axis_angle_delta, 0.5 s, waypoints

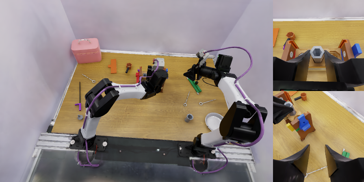R 397 -243 204, 61 70 -37, 75 -66 0, 39. L 418 -43 168, 99 2 -17, 2 -100 -4, 35. Camera -171 36 843, 54 2 -84, 6 -100 2

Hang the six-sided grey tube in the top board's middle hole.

right position: 0.0 0.1 0.0; rotation: -0.80 0.27 0.54 0.7; gripper: 4.0
left position: 0.0 0.1 -3.2; rotation: 0.82 0.57 0.00 2.9; gripper: 0.0
